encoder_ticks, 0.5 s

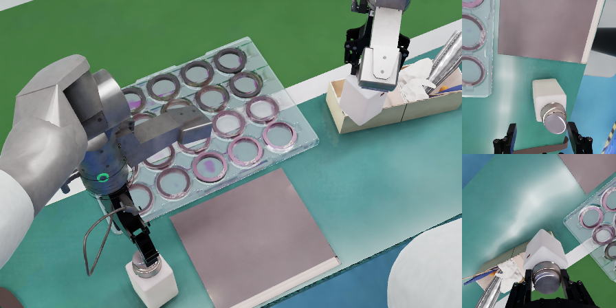R joints 113 35 -131 -69 19 -28 71, 505 -271 177, -1 -1 -100, 64 77 -1, 39. L joints -108 25 128 -81 -55 48 -61, 424 144 125, -20 -5 -98, -96 -20 21, 70. Camera 12 196 996, 47 -23 -85, -43 -90 0
3330,2451,553,1257,2262,1728,2857,39,819,2336,3499,1121,1422,2599,1350,70

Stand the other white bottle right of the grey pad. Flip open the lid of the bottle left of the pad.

3364,2489,563,1133,2143,1575,2800,31,817,2304,3516,1201,1441,2557,1294,70
